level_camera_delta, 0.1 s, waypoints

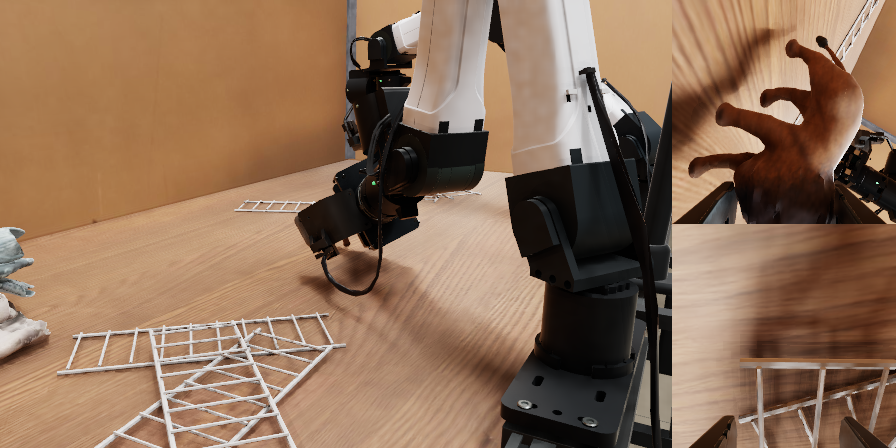R 113 205 1179, 5 100 -4, 61 0 79, 42. L 34 187 798, -19 41 90, -47 -84 28, 40. Camera 243, 0 24 97, 100 0 0

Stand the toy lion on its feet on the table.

R504509496498500498499 L502514497497502499486
